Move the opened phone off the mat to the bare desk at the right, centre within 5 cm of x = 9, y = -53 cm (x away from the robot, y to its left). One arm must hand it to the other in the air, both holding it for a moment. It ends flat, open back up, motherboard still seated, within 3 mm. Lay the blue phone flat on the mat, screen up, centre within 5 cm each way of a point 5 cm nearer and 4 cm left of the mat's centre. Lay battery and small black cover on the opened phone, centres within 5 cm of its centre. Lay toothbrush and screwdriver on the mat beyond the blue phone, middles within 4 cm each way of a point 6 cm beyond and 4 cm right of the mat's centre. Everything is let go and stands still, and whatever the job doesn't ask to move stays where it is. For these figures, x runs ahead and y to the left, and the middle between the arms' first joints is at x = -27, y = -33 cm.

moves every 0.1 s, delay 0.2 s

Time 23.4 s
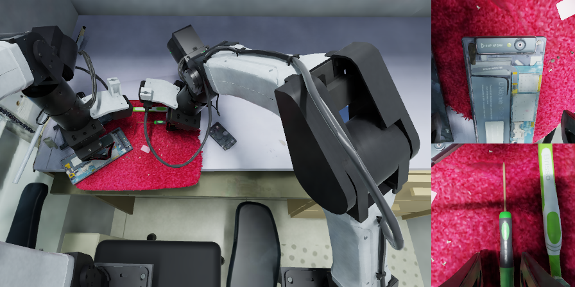C566 R474637325446584497501505600031 L437630310499600498559499419092

R543469508502503497510
R562474511502504496508
R577483510501504494514
R584492506500504492510
R583496502500502491514
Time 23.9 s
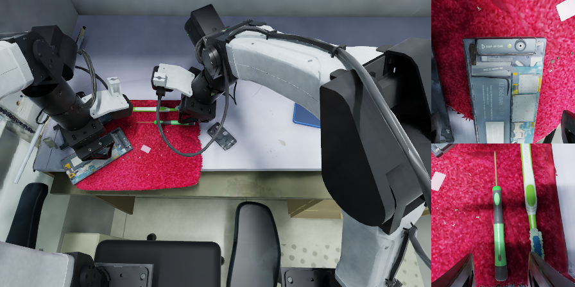C566 R486628327448585499506504600044 L437630310499600498559499419092

R582497500500502491510
R581495500500501491514
R582494501500501491509
R582495500500500491514
R582495498500500491510
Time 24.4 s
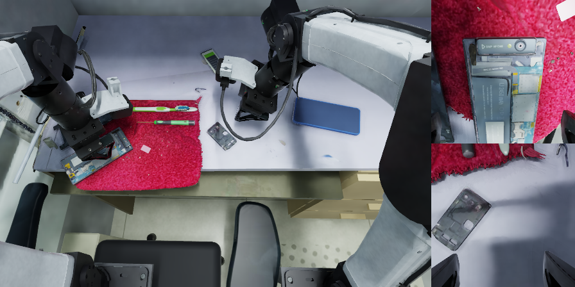C566 R518628331456590503515505599067 L437630310499600498559499419092

R581494498500500491514
R580493499500500491510
R575494501500500491512
R571499501499499491508
R555508498497498493508
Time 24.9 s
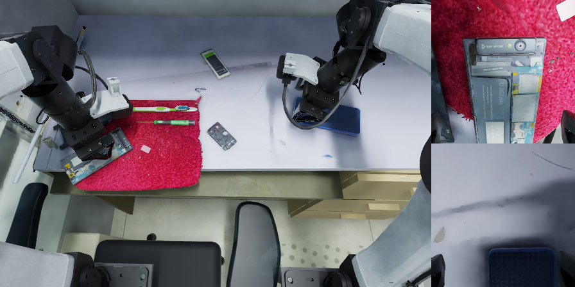C566 R551628333466594506523502597088 L437630310499600498559499419092

R542515495495498495500
R524516494495497497500
R512513495496497498500
R506507497498498499500
R505504498
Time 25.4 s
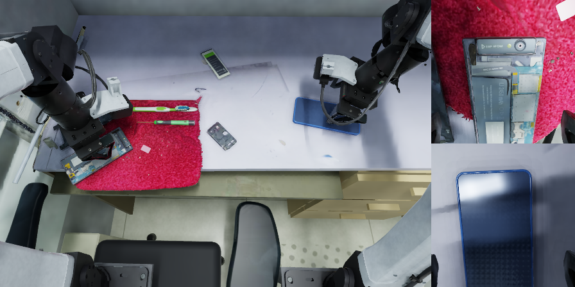C566 R569631334473596506525501597097 L437630310499600498559499419092

R504504497
R503504496
R503504496
R503504495497499500500
R502504495497499501500
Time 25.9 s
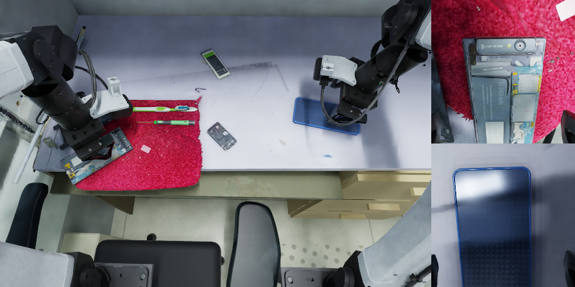C566 R570631335474596507524500597097 L437630310499600498559499419092

R501503496
R501502497
R501499499
R501498501
R501497502
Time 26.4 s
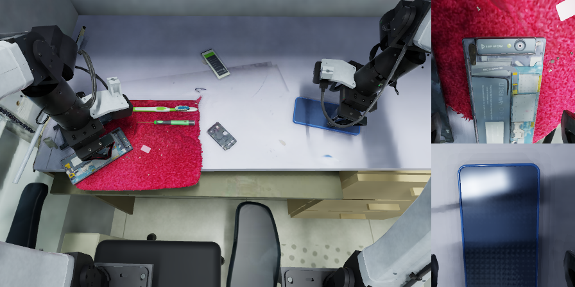C566 R570633333473596504522503597097 L437630310499600498559499419092

R501498502
hold
hold
hold
hold
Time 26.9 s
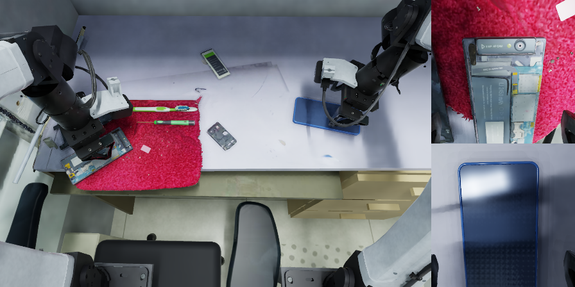C566 R571632333473596504523503597097 L437630310499600498559499419092

R500507500 L504507501
R500515500 L508514503
R501526499 L509525504
R501536497 L510535503
R501530498 L506531500
R501520501 L503522501
R501509504 L501511503503499501500
R500504503 L501507502
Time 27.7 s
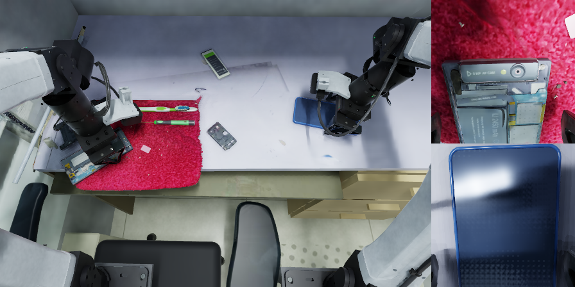C566 R571641332473596501523505597097 L440638311499600496558497419092

R499504500 L501506499
R499504498 L501505498
R499504498 L501505497
R499504498 L501504497
R499503498500500500466 L500503498500500500466
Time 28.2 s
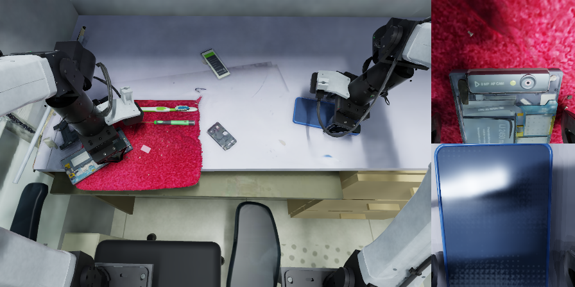C566 R571642334473596504523502597097 L440639312499600498559499419092

R499502499500500500466 L499501499500500500466
R499501499500500500482 L499500500500500500483
R499500500500500500489 L499500500500500500489
R499500500500500500489 L499500499500500500489
R499500500500500500489 L499500499500500500489
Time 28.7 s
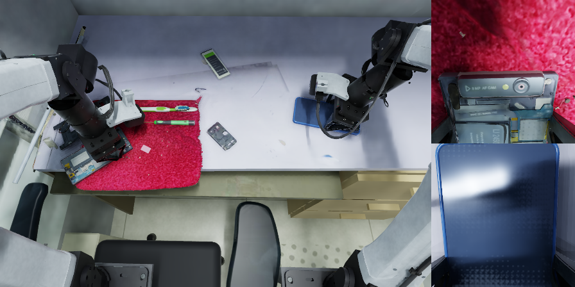C566 R571643333473596504523503597075 L440640312499600498559499419070

R499489500 L499489500
R499478499 L500478500
R499468500 L500467500
R500457500 L500458501
R500459503 L499463502
R501465504503500499490 L500474500
R500473502503500499490 L500485497
R500477502503500499490 L500489499
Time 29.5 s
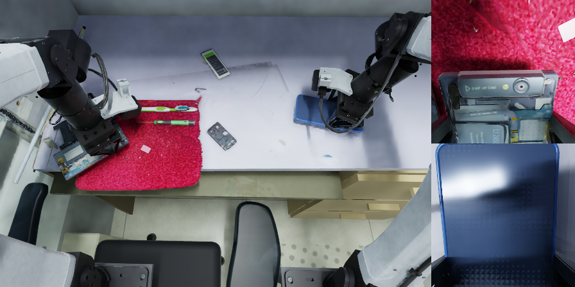C566 R571638332473596501523505597075 L440633312499600498559499419070

R501478504504500499490 L500489501
R501478505504500499490 L500489502
R501480505504500499490 L500489503
R501485505504500499490 L499491503
R500494501 L499495502
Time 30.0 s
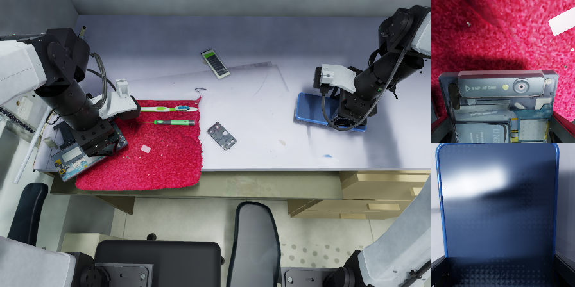C566 R571635332473596502523505597075 L440631311499600496559497419070

L500499501
R499503500
R500503500
R500503500
R500503500
R500503500
R500503500
R500503500
R500503500
R500503500
R489503497 L498500496500492500490
R478502495499499500490 L496499492500484500490
R459501490499498500490 L493498484500472500490
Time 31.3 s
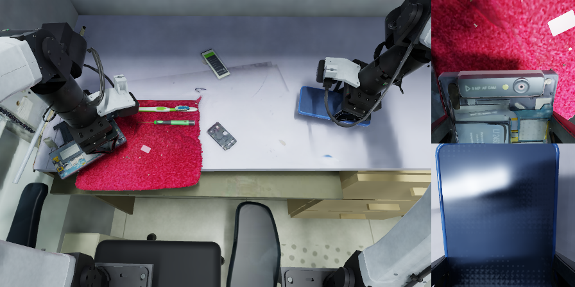C566 R571631333473596505523502597075 L440629311499600498559499419070

R443495489501497500490 L489498476500462500490
R431490488503497499490 L487498469499453500490
R427488489503498499490 L487499468499448500490
R427490490503500500490 L488499467498445500490
R428493490503501500490 L488500465498443499490
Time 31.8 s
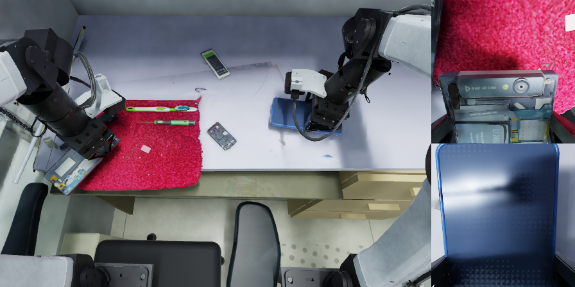C566 R552633327473596499516505599075 L437628306500600500584500446070

R429495489502502499490 L488500465497442499490
R428494489502502499490 L488501464497442499490
R427493490503502499490 L489501465497442499490
R427492491503502500490 L489501464497443499490
R426492494504503500490 L490501465497445499490
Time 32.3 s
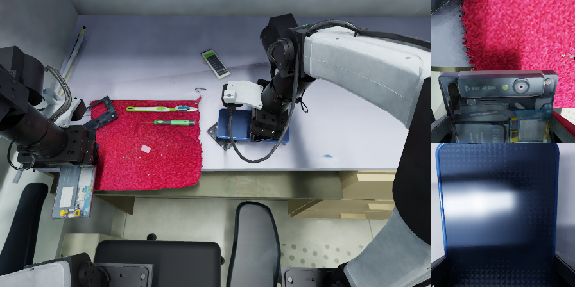C566 R520632320474596497508506599075 L432626295500600501599500512070

R425493496504503500490 L490501467497447498490
R425499495502503500490 L493503471497454498490
R425502494501502500490 L495504474496461498490
R425501493501502499490 L500505481496475498490
R425500492502502499490 L501505487496485498490
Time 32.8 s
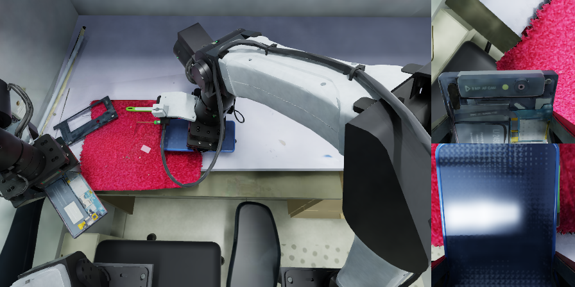C566 R489630313474596497503504600075 L427624285500600502573499569070

R431502491502502499490 L503505490497492499490
R438506490501501499490 L502506491497495499490
R456514494 L502505492497497499490
R469519498500503498490 L502506492497498499490
R485522501501503498490 L502505493
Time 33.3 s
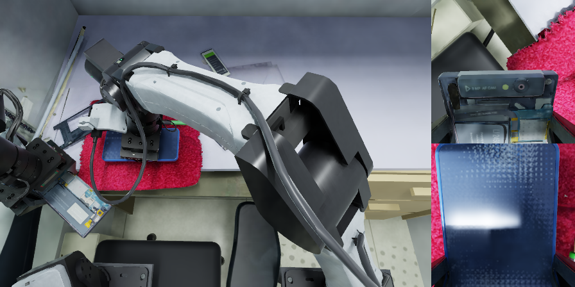C566 R460630307473596497499503600075 L427624283500600501561499579070

R492521504502503498490 L501503495
R493515506503502500490 L500501498
R493513505503501501490 L500499499
R494512504
R495511503
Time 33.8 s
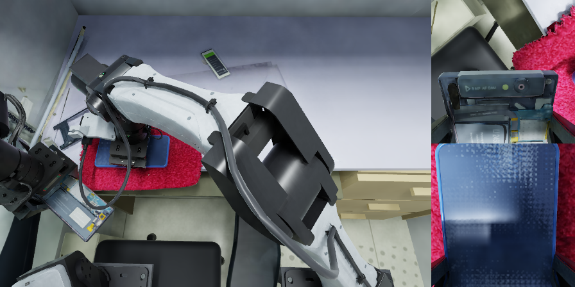C566 R455636306475597496501504600075 L428625281501600499559500580070

R495509503
R495509503
R495509503
R495509503
R496508502502501500523
R497504501502501500523
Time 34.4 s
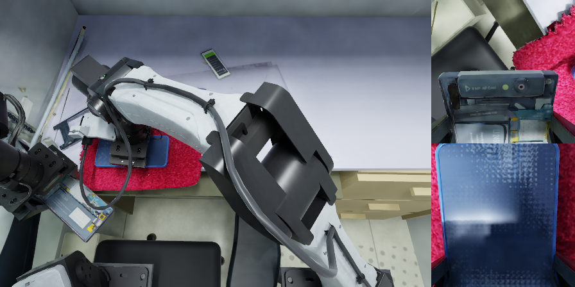C566 R455637307475597497501504600075 L428625281501600499559500580070

R498501500501500500516
R501501500
R503502500
R503502499
R503501499
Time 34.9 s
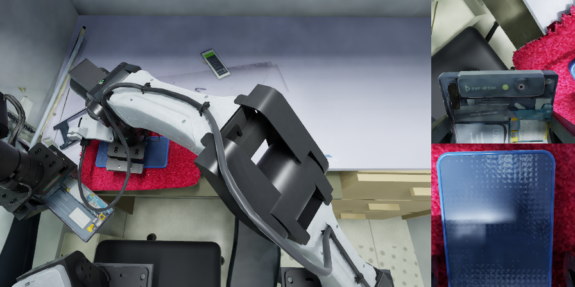C566 R453638307474596499501502600096 L428625281501600499559500580070

R503502499
R503501499
R503501499
R502501500
hold
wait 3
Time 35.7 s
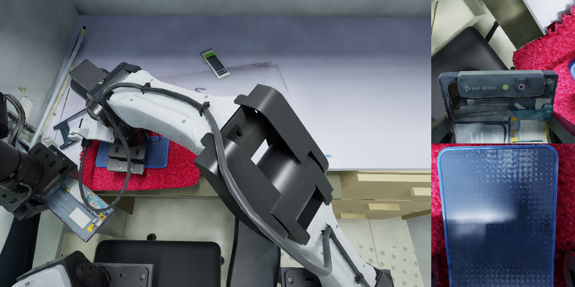C566 R454639307475597498501502600096 L428625281501600499559500580070

R500489501
R500479500
R503471501501501501500
R506467502502502503500
R521465501503506506500 L507501505
R532458503504510510500 L514501510
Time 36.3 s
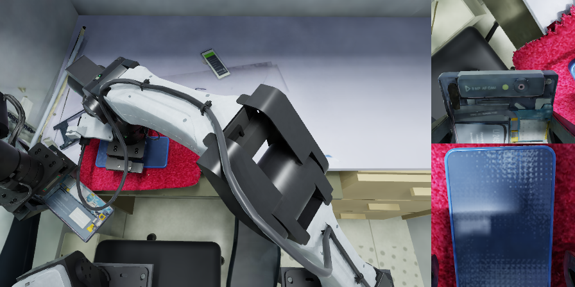C566 R454636307476597497502503600096 L428625281501600499559500580070

R547455507507515515500 L528502520
R549455513510519521500 L539503528
R551461513511520523500 L550502539501496500490
R548464514511520525500 L555500548503493501490
R545465515512519526500 L559499553505491501490
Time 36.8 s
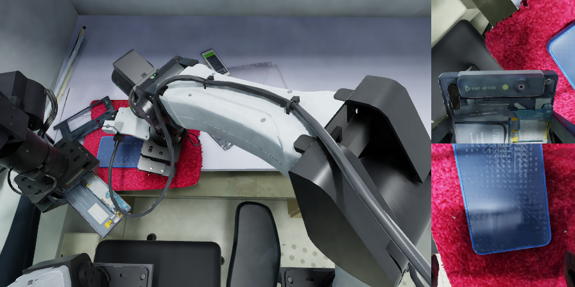C566 R476630304471596503517502599096 L438626284502600495564503576070

R546465515512519526500 L562500553505490500490
R546465514513519525500 L563501552504490500490
R547466514513518525500 L564501552504491499490
R539472513512515522500 L565502551503491499490
R532477512511512520500 L565502549503492499490
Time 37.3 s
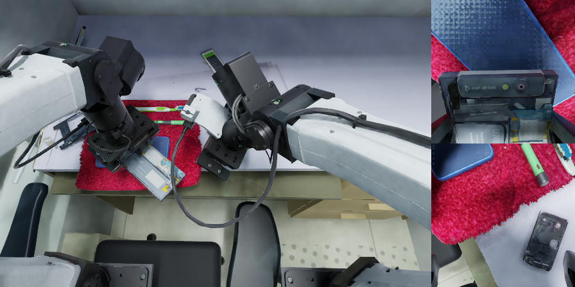C566 R502624306455587522544500590096 L464627302500600496565503576070

R515484511509507515500 L560502544502493499490
R505490509508504512500 L553502536500494500490
R496488509507501509500 L538502525499495500490
R494486508507500508500 L527502516498495501490
R494484508507500507500 L513502506498496501490
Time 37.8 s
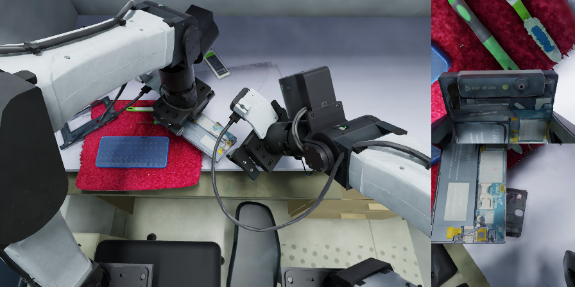C566 R515623308448578534558503581096 L489629322501600500562499578070

R495485507506500506500 L506502501498497501490
R496487505505500505500 L502502499498498501490
R497487505505500505500 L502502500
R497488504505500504500 L502502501
R498491503504500503500 L503502501
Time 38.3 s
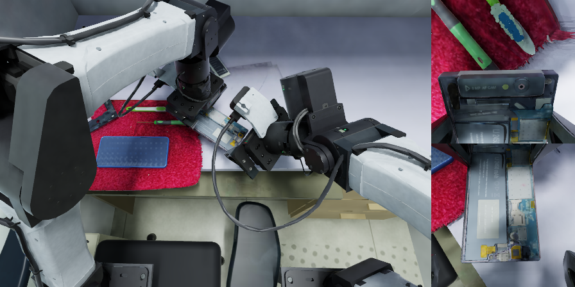C566 R514621309445576536558503581096 L493629324501600499560500580070

R498495501 L503502501
L502502500
hold
hold
hold
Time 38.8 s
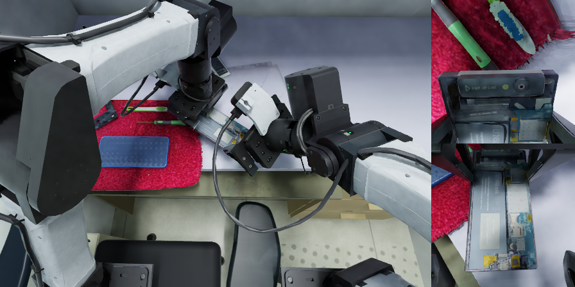C566 R514619310443572539558502581096 L494629324500600498559501581070

hold
R496507503
R491514507
R486523512499500499500
R481531514
R485525513
R490515511
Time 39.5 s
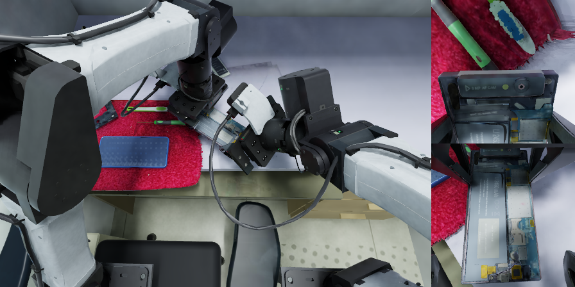C566 R511623312442572538558503582096 L494629324500600498559501581070

R495505509
R497503506
R498505503
R499507502499501497500
R499507501499500497500
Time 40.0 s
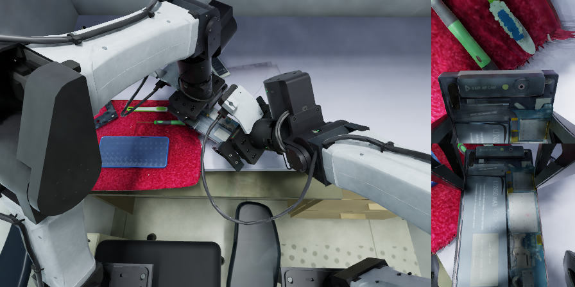C566 R508626314442571539558502582096 L494629324500600498559501581070

R499507501499500497500
R500505502499500498462
R500501502500500499462
R499499502501500499479
R499498502501500499489
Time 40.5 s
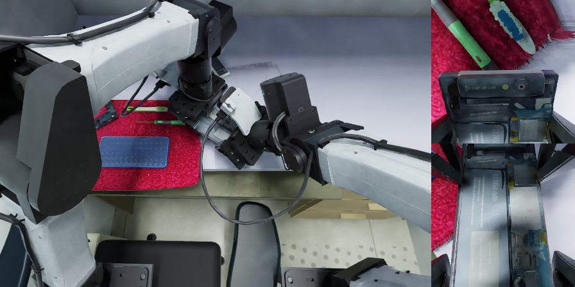C566 R508628314443573538558503581079 L494629324500600498559501581070

R499498502501500500489
R499498502500500500489
R499498502
R499498502
hold
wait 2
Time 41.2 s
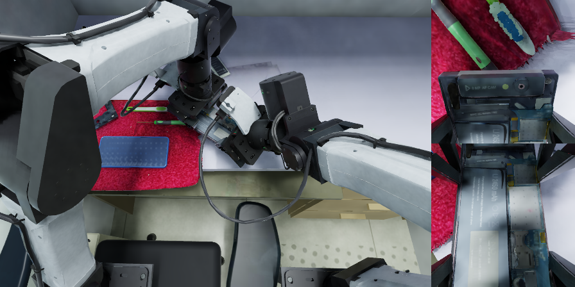C566 R508628314444574538558502581070 L494629324501600498559501581070

L500500500500500500523
L500500500500500500523
L500500500500500500516
hold
hold
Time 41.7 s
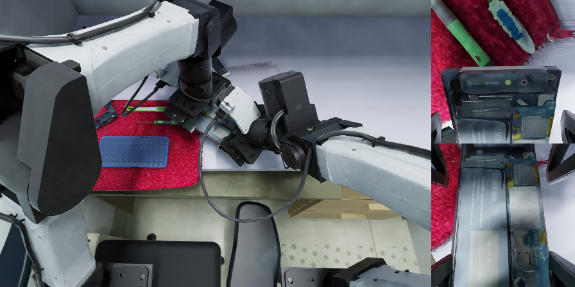C566 R508628315444574538558502581070 L494629324501600498559501581092

hold
L498496501
L497492502
R511500502501498501490 L489487500
R523501504501496501490 L481484496501499502500
R543503508501494500490 L465483486502499504500
R557507508500491500490 L451480479503498506500
R572510510500491498490 L430483465503497510500
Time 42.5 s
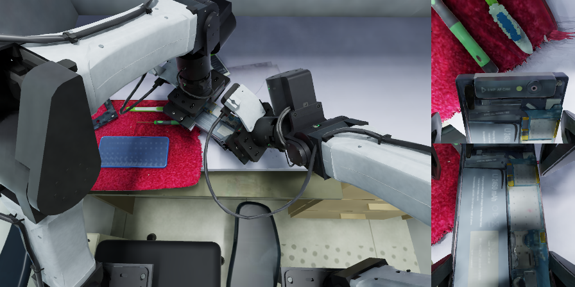C566 R511628316442572537556503582070 L494627325502600499559500581092

R587514517500493495490 L412489455502495515500
R576512507500485498490 L421494459504497513500
R564511499499479501490 L434494468507499511500
R555512492498479503490 L452495482507501509500
R549514489497480504490 L462497488506502507500
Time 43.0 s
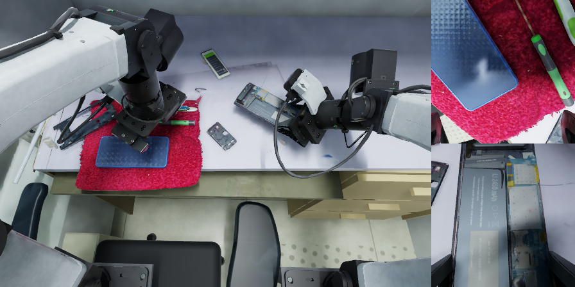C566 R540630326443573538556500583070 L472623312494600501553502584092

R533517485496482505490 L477499496505502506500
R520520483496485506490 L485500498504502504500
R504520480496489507490 L491499501503502503500
R494519480495492508490 L492499500503502503500
R490514483495495507490 L492499500503501503500
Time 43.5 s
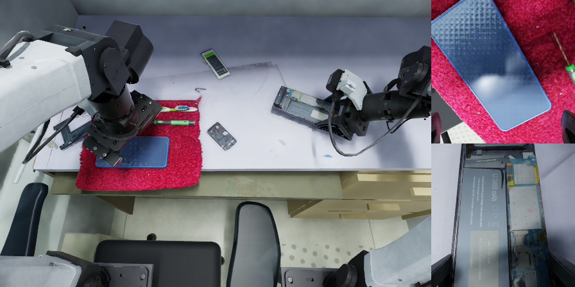C566 R565637331440574530540496591070 L460622306489599505553501585092

R490510485495497507490 L492499499502501503500
R491506486496498507490 L493498500502501502500
R491504486496499507490 L496498500
R490504486495499507490 L498500500
R490504485494499508490
